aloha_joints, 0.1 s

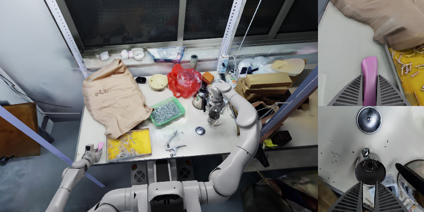R joints 28 -45 -140 -67 5 18 60, 617 -426 148, 14 -19 -97, 81 58 0, 25. L joints 140 63 -33 -116 -69 34 5, 431 456 23, 64 -6 -77, -9 -100 0, 27. Camera -136 13 1378, 56 -1 -83, -7 -100 -3
[2.441, 1.106, -0.578, -2.019, -1.204, 0.601, 0.088, 0.22, 0.485, -0.789, -2.435, -1.172, 0.094, 0.307, 1.054, 0.21]

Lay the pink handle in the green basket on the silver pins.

[2.438, 1.113, -0.579, -2.018, -1.213, 0.610, 0.092, 0.00, 0.485, -0.789, -2.435, -1.172, 0.094, 0.307, 1.054, 0.20]
